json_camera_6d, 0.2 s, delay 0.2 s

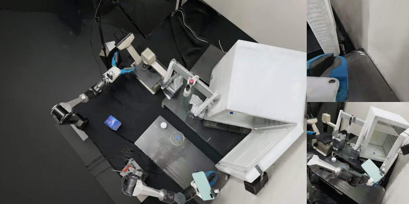R 361 431 1276, 83 -19 53, 32 93 -16, 8. Camera 1409, 0 -21 -98
{"arm": {"position": [0.361, 0.431, 1.276], "rotation": [0.461, -0.301, -0.835, 0.318, 0.934, -0.162], "gripper": 0.008}}

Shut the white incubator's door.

{"arm": {"position": [0.415, 0.437, 1.257], "rotation": [0.407, -0.311, -0.859, 0.313, 0.931, -0.188], "gripper": 0.008}}
